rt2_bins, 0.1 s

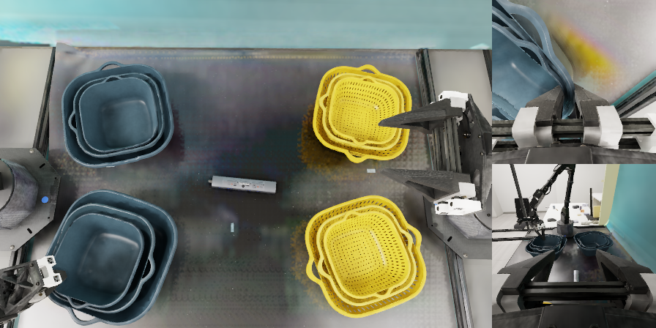R 25 -183 306, 7 100 -4, 100 -7 0, 61. L -152 330 61, 18 -34 -92, -44 81 -38, 10. Camera -129 12 716, 29 -2 -96, 2 -100 3

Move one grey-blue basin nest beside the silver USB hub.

0 128 128 128 128 128 128 0 128 129 128 128 128 128 255
